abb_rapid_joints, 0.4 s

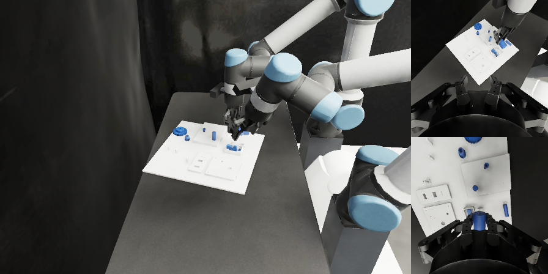R joints -176 -88 127 -129 -90 30, 408 -84 97, 0 0 -100, -43 -90 0, 31. L joints -200 -114 135 -134 -106 32, 379 180 237, 26 -38 -89, -82 -57 1, 58. Camera 441 1030 771, 5 -84 -55, -100 -7 0
T_ROB_R: MoveAbsJ [-175.7,-87.8,126.9,-128.9,-90.1,29.9], vmax, fine, tool0;
T_ROB_R: g_MoveTo 30.8;
T_ROB_L: MoveAbsJ [-200.3,-113.7,134.6,-133.7,-105.9,31.6], vmax, fine, tool0;
T_ROB_L: g_MoveTo 58.0;

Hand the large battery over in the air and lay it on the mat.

T_ROB_R: MoveAbsJ [-161.0,-80.9,107.8,-116.8,-90.0,80.0], vmax, fine, tool0;
T_ROB_R: g_MoveTo 0.3;
T_ROB_L: MoveAbsJ [-195.2,-95.6,141.7,-170.5,-123.4,39.0], vmax, fine, tool0;
